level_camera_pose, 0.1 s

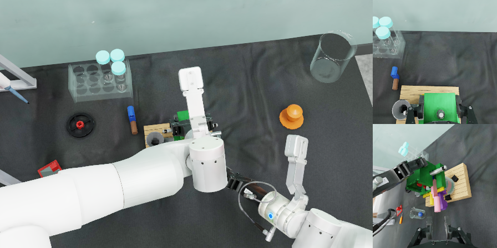R 83 949 350, -58 47 66, 71 70 12, 21. L 7 927 469, -12 70 71, 99 0 17, 51. Camera 1083, 0 90 44, 100 0 0
R521737337442547566571570512021 L502732367488570571599500517051

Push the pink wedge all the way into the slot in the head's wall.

R521737337442547566571570512023 L502732367488570571599500517064
